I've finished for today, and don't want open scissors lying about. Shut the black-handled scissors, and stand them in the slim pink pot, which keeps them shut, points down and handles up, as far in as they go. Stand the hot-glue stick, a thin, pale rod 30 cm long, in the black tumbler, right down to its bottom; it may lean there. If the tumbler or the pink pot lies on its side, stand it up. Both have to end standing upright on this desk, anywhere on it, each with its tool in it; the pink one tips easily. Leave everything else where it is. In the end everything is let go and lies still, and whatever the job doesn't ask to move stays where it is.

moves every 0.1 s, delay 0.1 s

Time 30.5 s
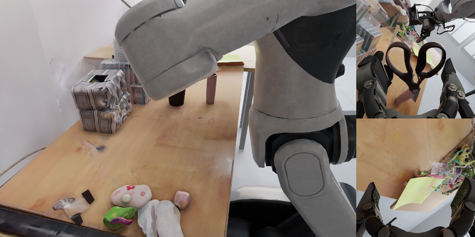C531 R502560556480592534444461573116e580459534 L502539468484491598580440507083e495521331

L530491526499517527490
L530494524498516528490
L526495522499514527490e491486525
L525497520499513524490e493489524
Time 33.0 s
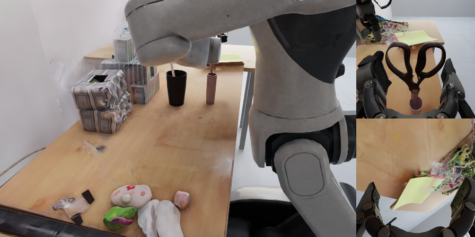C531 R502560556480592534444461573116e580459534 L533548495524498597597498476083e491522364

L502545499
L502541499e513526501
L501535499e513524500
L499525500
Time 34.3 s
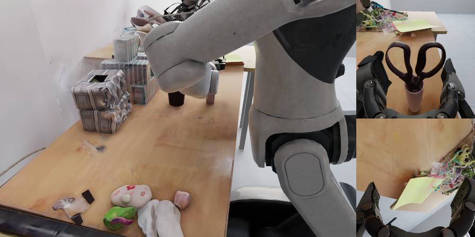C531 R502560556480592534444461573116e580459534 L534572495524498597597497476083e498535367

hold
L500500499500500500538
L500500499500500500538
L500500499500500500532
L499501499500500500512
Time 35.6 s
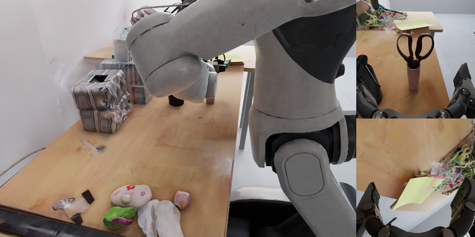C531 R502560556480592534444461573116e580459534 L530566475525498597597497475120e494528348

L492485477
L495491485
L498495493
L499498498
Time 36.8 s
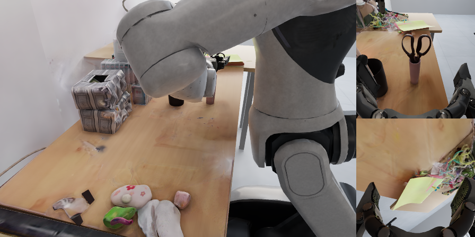C531 R502560556480592534444461573116e580459534 L527561466524498597597497476120e494524337

hold
hold
hold
hold
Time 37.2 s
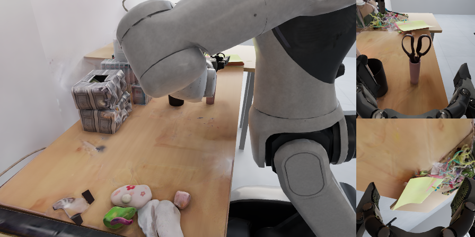C531 R502560556480592534444461573116e580459534 L527561466524498597597497476120e494524337

done
